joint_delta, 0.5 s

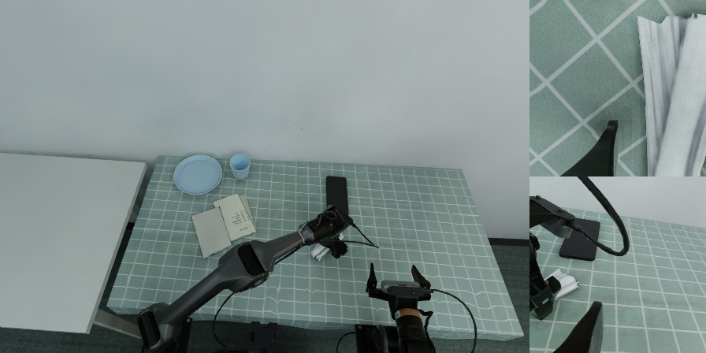R joints 0 1 -1 -11 24 -3, 168 -313 160, 95 -10 -31, -5 -99 16, 100. L joints -58 150 -135 2 73 -19, 290 -164 21, 11 -11 -99, -67 -74 0, 80. Camera -86 45 964, 56 0 -83, 4 -100 3

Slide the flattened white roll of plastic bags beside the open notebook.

L500506509500486499492
